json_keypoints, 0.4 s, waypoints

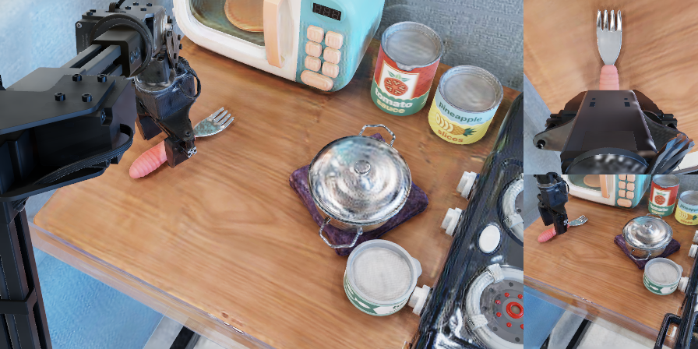R 328 167 29, -2 0 -100, -33 -94 1, 39. Camera 27 -126 582, 48 28 -83, 50 -86 0
{"arm": {"points": [330.4, 166.9, 149.0, 338.2, 194.6, 28.9, 318.7, 139.1, 29.2]}}

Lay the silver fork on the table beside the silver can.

{"arm": {"points": [331.3, 167.3, 135.3, 334.3, 177.4, 15.4, 327.5, 158.5, 15.3]}}
